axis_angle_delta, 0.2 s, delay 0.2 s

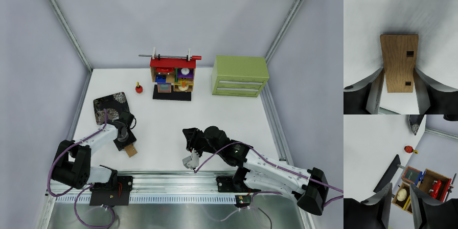R 182 -49 186, 36 79 -50, 16 48 86, 31. L 195 253 16, 21 16 -96, 58 -82 0, 47. Camera -174 2 951, 51 1 -86, 1 -100 -1

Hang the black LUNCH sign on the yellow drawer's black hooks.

right position: 0.0 0.0 0.0; gripper: 3.0
left position: -0.1 0.1 3.8; rotation: 0.30 0.95 -0.01 1.0; gripper: 0.2
